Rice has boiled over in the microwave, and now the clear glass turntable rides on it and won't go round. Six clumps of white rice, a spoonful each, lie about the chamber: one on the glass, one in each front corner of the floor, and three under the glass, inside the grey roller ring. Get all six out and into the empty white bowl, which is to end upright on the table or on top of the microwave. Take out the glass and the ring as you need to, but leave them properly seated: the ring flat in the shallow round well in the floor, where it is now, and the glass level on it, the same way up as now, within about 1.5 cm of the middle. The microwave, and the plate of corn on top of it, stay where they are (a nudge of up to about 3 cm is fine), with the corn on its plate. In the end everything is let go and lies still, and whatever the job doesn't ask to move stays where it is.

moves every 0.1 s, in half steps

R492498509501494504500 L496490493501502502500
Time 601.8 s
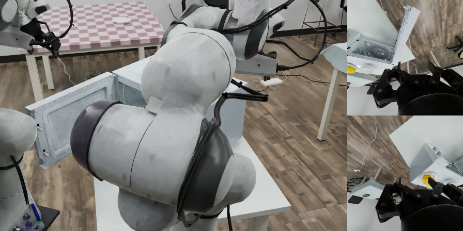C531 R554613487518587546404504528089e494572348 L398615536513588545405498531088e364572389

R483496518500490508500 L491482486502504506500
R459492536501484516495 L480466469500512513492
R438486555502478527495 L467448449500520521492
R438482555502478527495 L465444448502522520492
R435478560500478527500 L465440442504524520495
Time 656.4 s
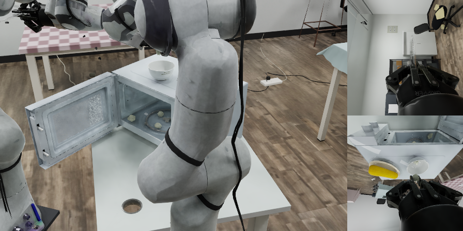C531 R492619553537583541427499568019e511545415 L358593585404501528501600500009e387546462

R500566582504498492490
R504546568504500492490
R507540556505502494490
R506532546505504494490
R507530542505506496490
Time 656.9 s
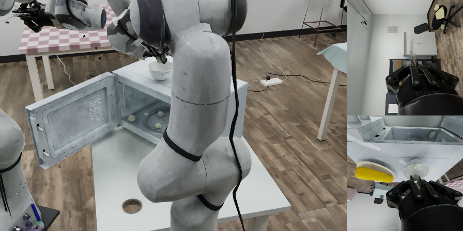C531 R492630560537582542424501565019e508547423 L358593585404501528501600500009e387546462

R506530538505506496490
R505530536503506497490
R506528532503504497490
R507526529503504497490
R507524529504504499490
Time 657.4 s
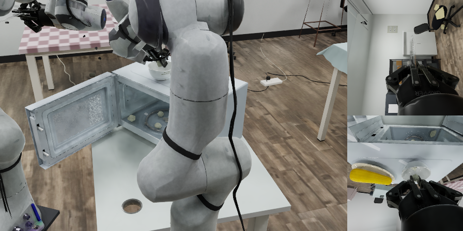C531 R492634562538582543424501565019e507547426 L358593585404501528501600500009e387546462

R506526527504506499490
R506524525504506499490
R505520524503506497517
R505516524503504497517
R505512524503504497517
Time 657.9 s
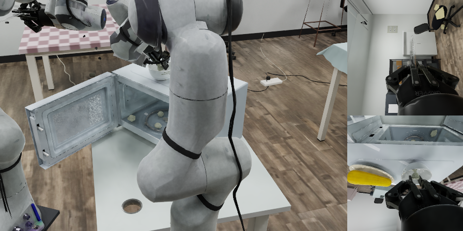C531 R493636562538582543425501566026e507548427 L358593585404501528501600500009e387546462

R505510522504504499509
R505510522
R505510522
R504508520
R501506516
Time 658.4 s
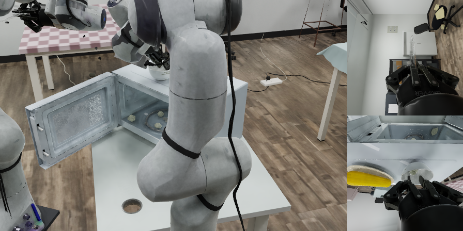C531 R494638564539581543425500567036e507548428 L358593585404501528501600500009e387546462

R498500513
R495494512
R496494508
R499494503
hold
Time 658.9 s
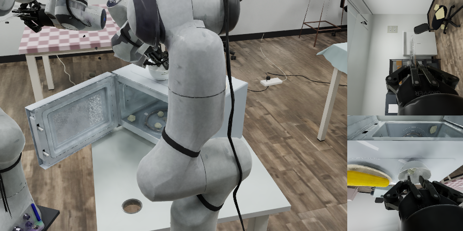C531 R493637566539581544426500567036e506549430 L358593585404501528501600500009e387546462

R503500495
R503500495
R503500495
R501500496
R501500496
hold
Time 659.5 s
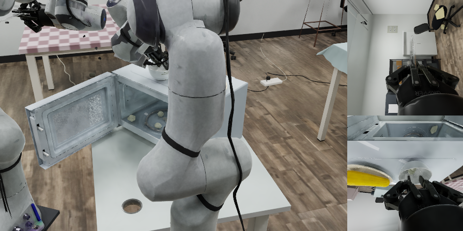C531 R493637566539581543426500567036e506549430 L358593585404501528501600500009e387546462

hold
R498490492
R496480489
R487456477
R480436464
R463436442497502503507
R447444424495502506507
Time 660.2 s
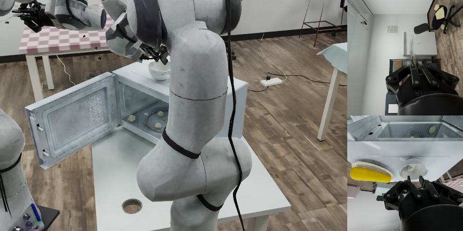C531 R491630563541580544426501568039e506548427 L358593585404501528501600500009e387546462

R448464426494502508506
R440492422492502509512
R438514417493504511512
R435530411493504511512
R438548415496502508500
